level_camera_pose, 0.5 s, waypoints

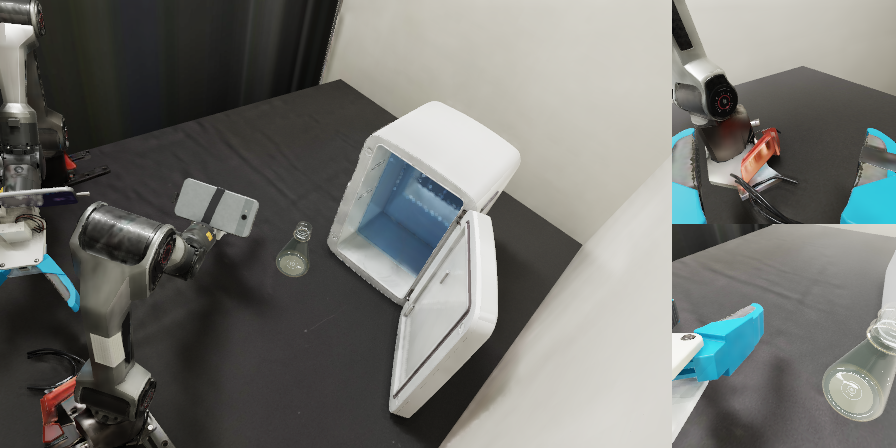R -45 756 787, 23 31 92, 97 0 -24, 81. L -318 711 389, 33 18 -93, -94 12 -31, 133. Camera 851, 18 69 70, 97 -26 0
R489689447523531592597500476081 L420678347533518407406512469133

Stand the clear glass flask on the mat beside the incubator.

R503685425537530588592500461082
